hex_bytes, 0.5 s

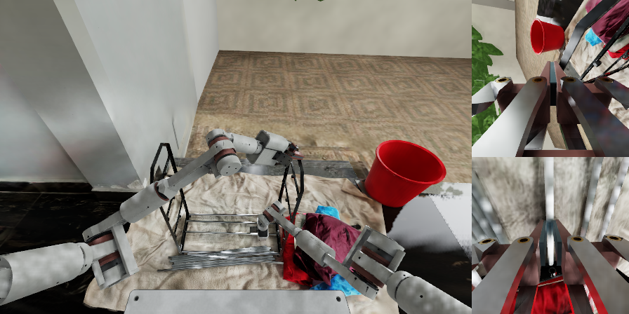R 123 1017 496, 8 95 30, 3 -31 95, 8. L 192 486 490, 74 55 39, -48 84 -26, 0. Base. Camera 1045, 0 71 71, 100 0 0

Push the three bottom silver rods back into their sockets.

7F07A07DD8097CF842F327FB8037FC800800800FFF800800800
